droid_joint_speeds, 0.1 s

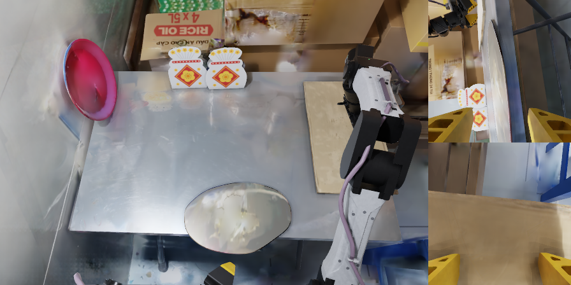R joints -13 140 117 -60 25 68, 469 -410 23, 2 -43 -91, -99 -12 4, 61. L joints -112 108 11 47 -72 41, 67 -30 24, 81 -55 -23, -20 11 -97, 43. Camera -12 -27 825, 46 4 -89, 1 -100 -4

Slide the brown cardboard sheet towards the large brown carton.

[0.00, 0.01, 0.02, -0.03, -0.02, -0.01, 0.35, 0.00, -0.04, 0.02, -0.10, 0.00, -0.01, 0.53]
